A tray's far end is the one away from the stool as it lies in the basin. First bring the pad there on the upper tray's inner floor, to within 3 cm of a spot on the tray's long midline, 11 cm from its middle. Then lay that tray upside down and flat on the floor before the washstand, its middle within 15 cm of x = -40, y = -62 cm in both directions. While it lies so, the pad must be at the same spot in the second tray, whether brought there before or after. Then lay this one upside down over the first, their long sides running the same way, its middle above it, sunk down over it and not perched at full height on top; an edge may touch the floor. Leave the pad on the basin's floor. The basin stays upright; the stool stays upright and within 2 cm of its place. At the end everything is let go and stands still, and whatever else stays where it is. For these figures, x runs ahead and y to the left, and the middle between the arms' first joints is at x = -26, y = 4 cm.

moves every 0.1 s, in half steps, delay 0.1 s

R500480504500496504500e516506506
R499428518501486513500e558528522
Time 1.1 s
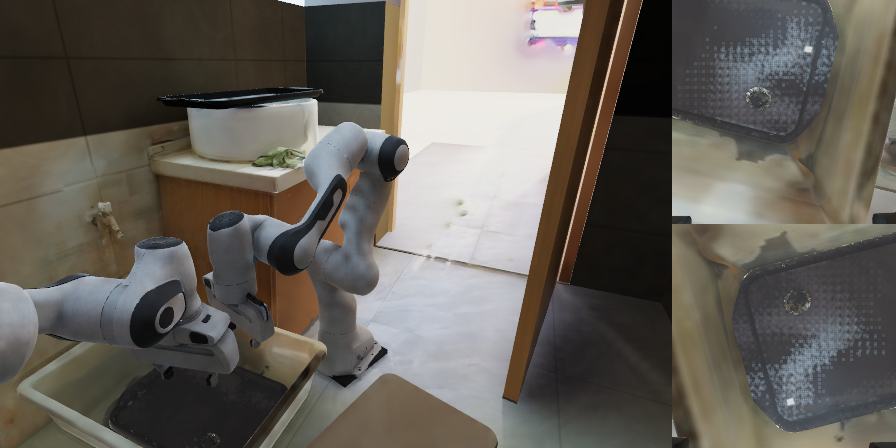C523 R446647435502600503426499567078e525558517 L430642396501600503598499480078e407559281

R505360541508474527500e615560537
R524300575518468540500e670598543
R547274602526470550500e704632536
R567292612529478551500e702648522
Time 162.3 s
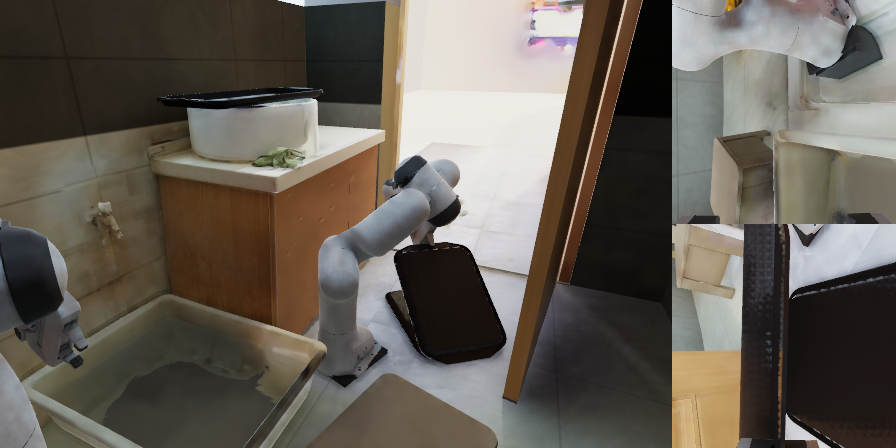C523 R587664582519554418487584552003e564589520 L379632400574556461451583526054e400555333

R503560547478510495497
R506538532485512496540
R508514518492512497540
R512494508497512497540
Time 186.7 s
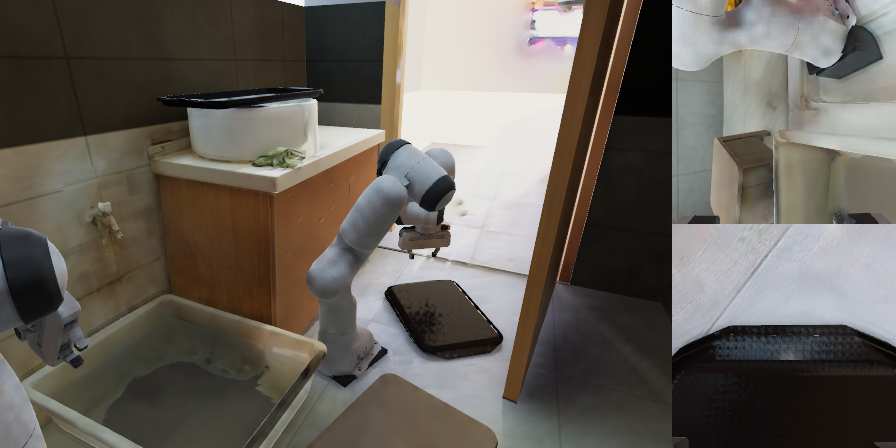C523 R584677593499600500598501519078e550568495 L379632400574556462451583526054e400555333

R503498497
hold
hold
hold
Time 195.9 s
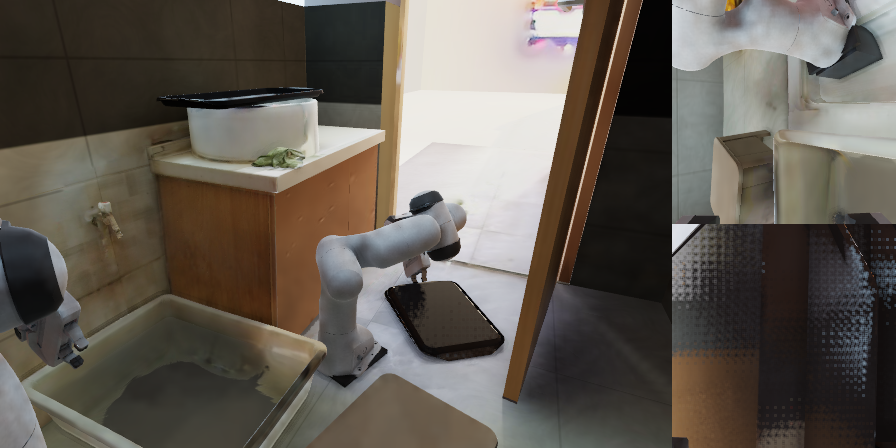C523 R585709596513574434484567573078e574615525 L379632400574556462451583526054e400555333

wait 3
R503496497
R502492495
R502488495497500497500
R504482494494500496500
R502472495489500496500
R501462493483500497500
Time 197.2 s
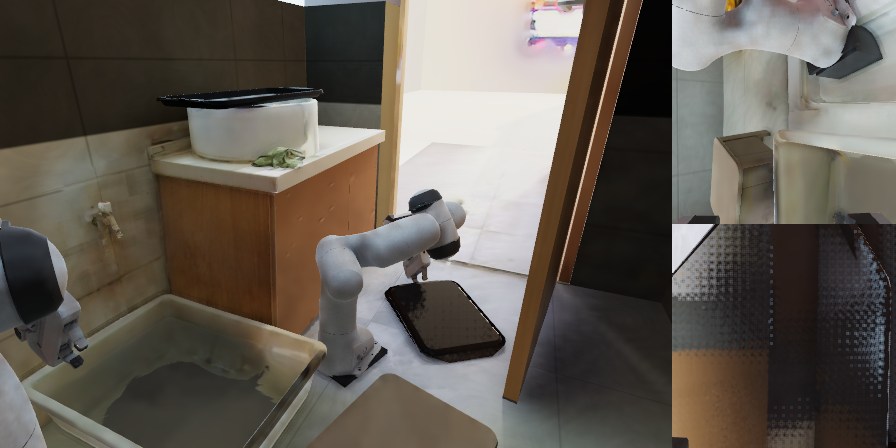C523 R585705593517569429486573567078e573614527 L379632400574556462451583526054e400555333

R501420506472502497500e475486542
R500416504471504500500e477488541
R497416503472504501500
R496416506473504503500
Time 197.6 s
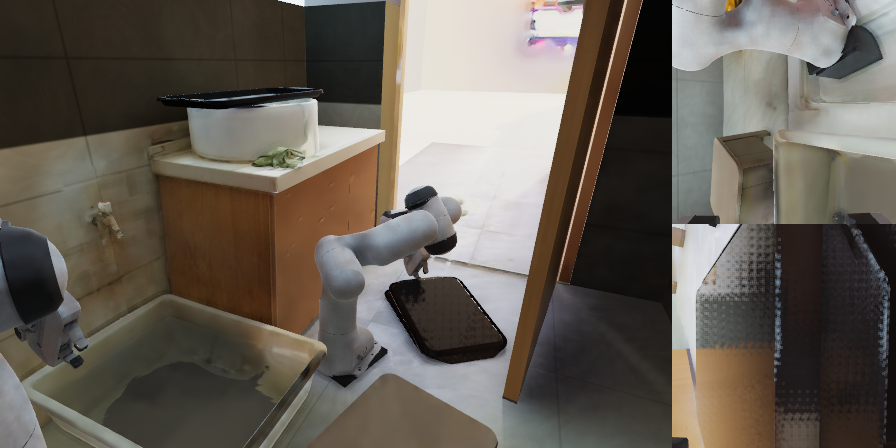C523 R586697592520560422490580559078e571612530 L379632400574556462451583526054e400555333

R495418504476506504500
R494420505478506505500
R492434506484506507500
R492450508488504508500e488496518
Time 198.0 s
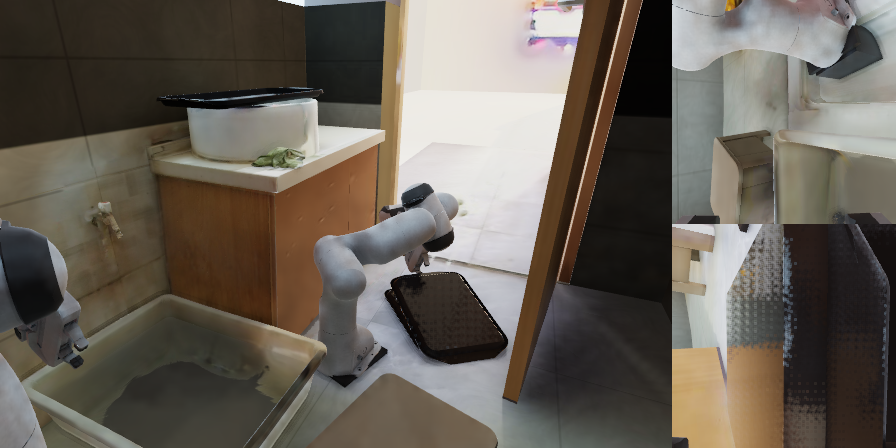C523 R587690592521553418492585552078e569611532 L379632400574556462451583526054e400555333

R491462509491504509500e490502517
R489468509491504510500
R490472511493504510500
R491474510493504510500
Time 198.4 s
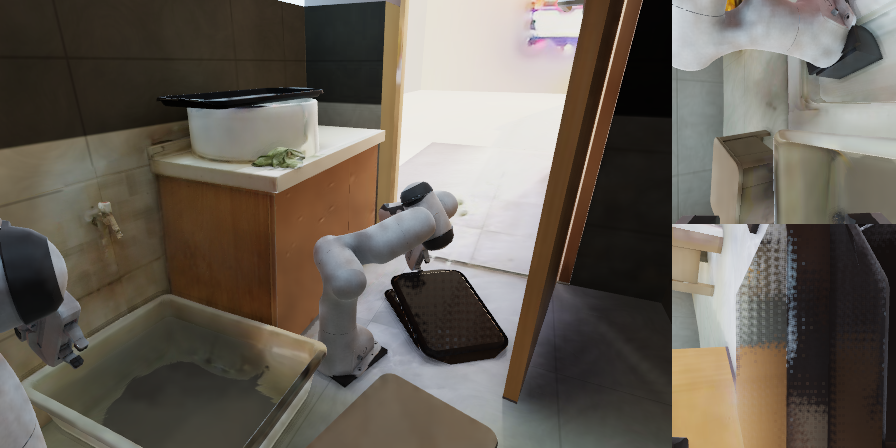C523 R587688591522551417492586551078e569610533 L379632400574556462451583526054e400555333

R491478510495506509500
R491486510496506506500
R494494507498504505500
R497502503
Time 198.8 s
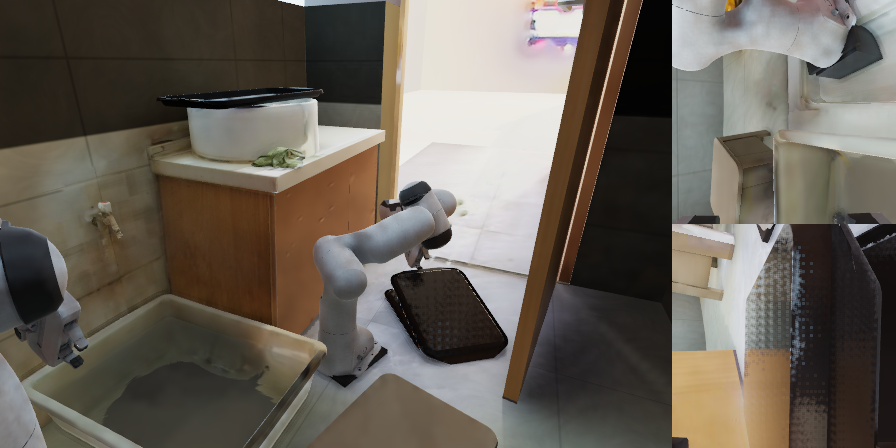C523 R586684593519550415490587549078e568610534 L379632400574556462451583526054e400555333

R497506499
R498508496
R500506496
R501504497
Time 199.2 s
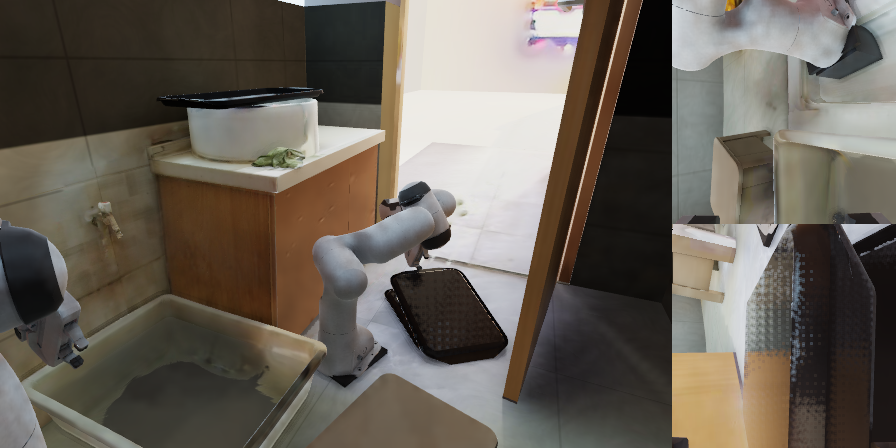C523 R586685593517550415489587549078e568611535 L379632400574556462451583526054e400555333

hold
hold
R503498497
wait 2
R501498497501500497495
R501498497501500497495
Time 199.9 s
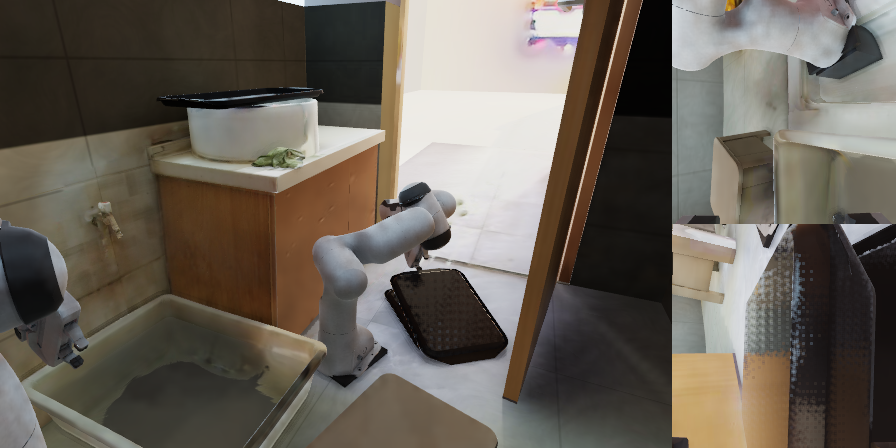C523 R586685593517550415489587549072e568611535 L379632400574556461451583526054e400555333

R502498499501500497495
R500498500501500497495
R500498500501500497495
R500498500502498499495
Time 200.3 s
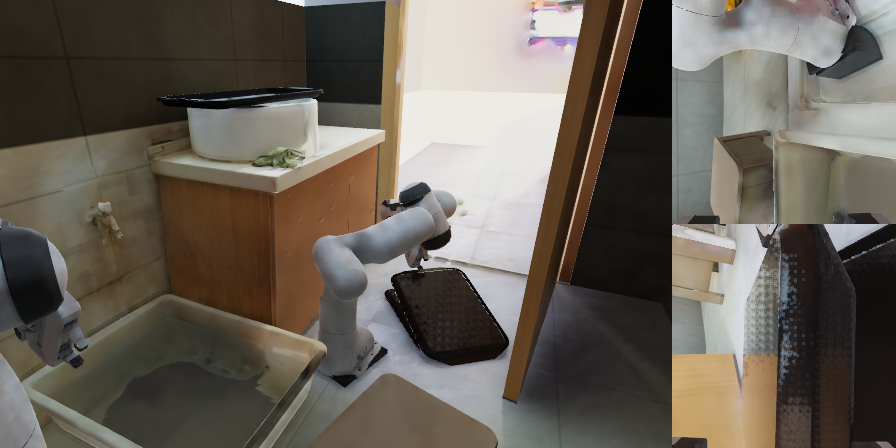C523 R586685593517550415490587549062e568611535 L379632400574556461451583526054e400555333

R500500500500498500495
R500502500500498500495
R499502498500498500495
R499502498500498500495
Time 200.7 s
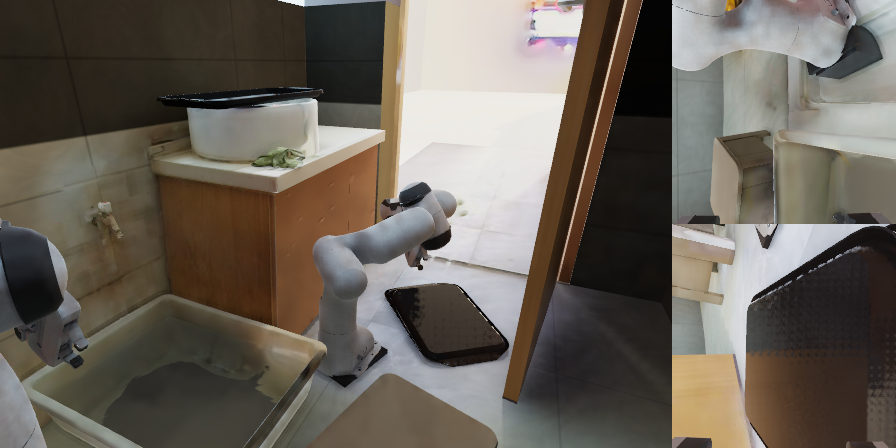C523 R586685593517550415490587549050e568611534 L379632400574556461451583526054e400555333

R499502498500498500495
R499502498500498500495
R499502498500498500495
R499502498500498500495
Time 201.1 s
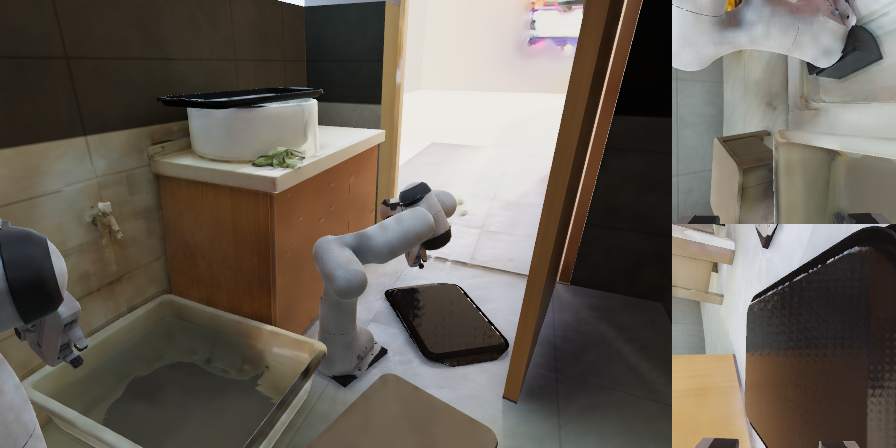C523 R586685593517550415490587549033e568611534 L379632400574556461451583526054e400555333

R502502499500498500495
R502502499500498500495
R504502498500500500495
R504500500499500498495
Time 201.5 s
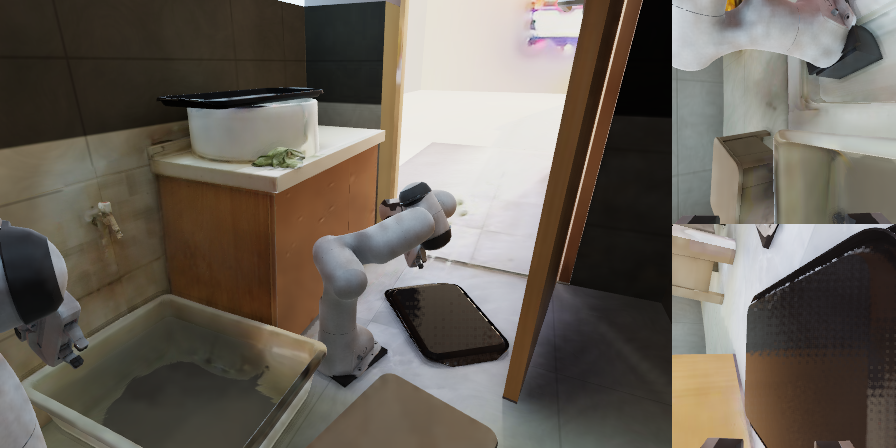C523 R585685593517550415489587549029e568611534 L379632400574556461451583526054e400555333

R504500500501500497495
R503500501502500499495
R503500501502500499495
R503500501502500499495
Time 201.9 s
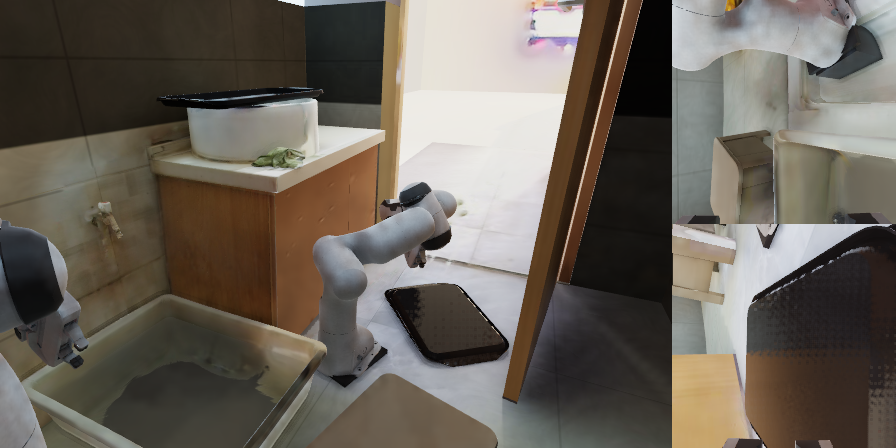C523 R586685592517550415490587549002e568611534 L379632400574556461451583526054e400555333

R501500502502500499496
R501500502500498500495
hold
hold
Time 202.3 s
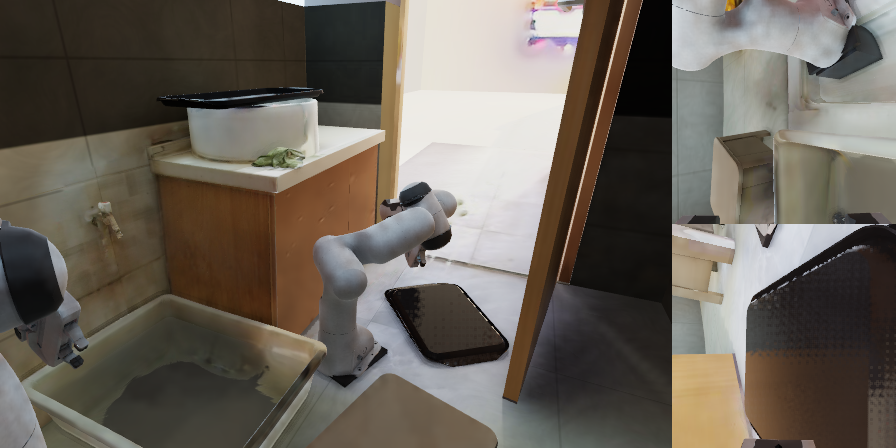C523 R586685593517550415490587549012e568611534 L379632400574556461451583526054e400555333

R500502500500500500495
R501502502500500500495
R501500502500500500496
hold
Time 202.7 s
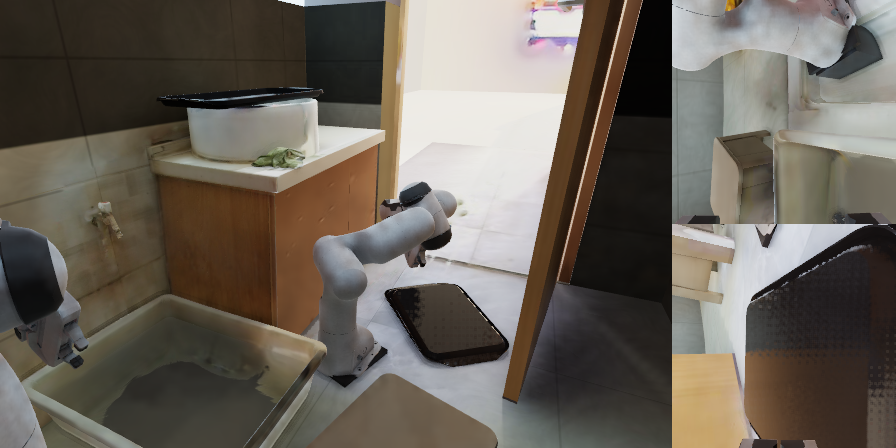C523 R586685593517550415490587549000e568611534 L379632400574556461451583526054e400555333

hold
hold
hold
R501500502500500500508
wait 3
R499522512512500501540
R496546521524500505540
R493572529536500508540
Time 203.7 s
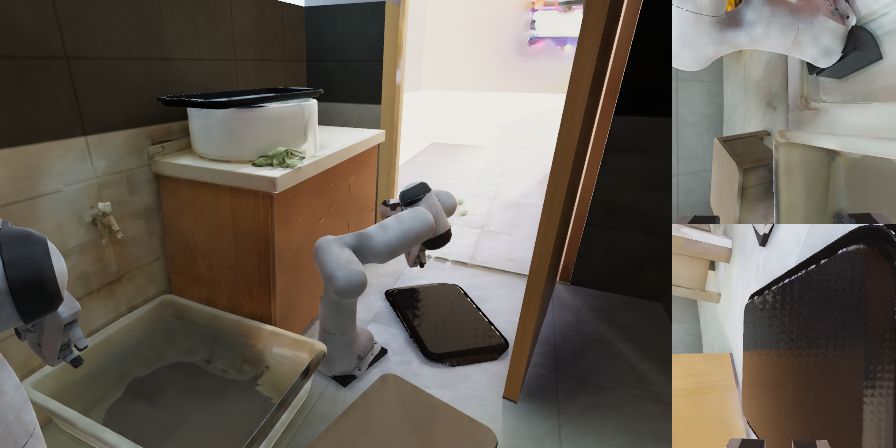C523 R586687595518554418489584553033e569611533 L379632400574556461451583526054e400555333

R491588530543500509540
R490574517535502509531
R488578508528504509516
R486578502526506508500
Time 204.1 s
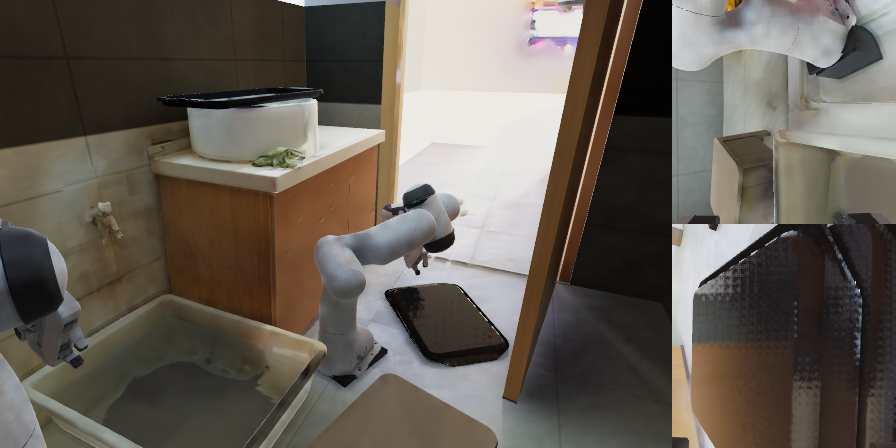C523 R586697599518568429485574566078e571613530 L379632400574556461451583526054e400555333

R486562502520506506500
R487556495513508505500
R489550490508508503500
R491538484507508501500
